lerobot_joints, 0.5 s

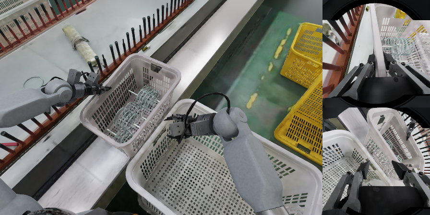R joints -105 -38 81 91 57 18 -64, 485 -102 331, 8 70 -71, 75 43 51, 65. L joints 94 47 -51 -96 -135 18 -3, 653 271 262, 71 -26 -66, -25 -96 10, 23. Camera 124 -191 1078, 51 16 -84, 31 -95 0
{"right_j1.pos": -104.8, "right_j2.pos": -38.4, "right_j3.pos": 81.2, "right_j4.pos": 91.2, "right_j5.pos": 56.7, "right_j6.pos": 17.9, "right_j7.pos": -64.4, "right_grip.pos": 66, "left_j1.pos": 94.0, "left_j2.pos": 46.7, "left_j3.pos": -50.9, "left_j4.pos": -96.1, "left_j5.pos": -134.5, "left_j6.pos": 17.9, "left_j7.pos": -3.3, "left_grip.pos": 24}

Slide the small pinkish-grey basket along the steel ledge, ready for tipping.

{"right_j1.pos": -107.9, "right_j2.pos": -48.0, "right_j3.pos": 84.8, "right_j4.pos": 85.6, "right_j5.pos": 56.6, "right_j6.pos": 26.8, "right_j7.pos": -69.0, "right_grip.pos": 65, "left_j1.pos": 82.4, "left_j2.pos": 38.4, "left_j3.pos": -43.7, "left_j4.pos": -106.5, "left_j5.pos": -130.1, "left_j6.pos": 19.9, "left_j7.pos": -5.3, "left_grip.pos": 0}
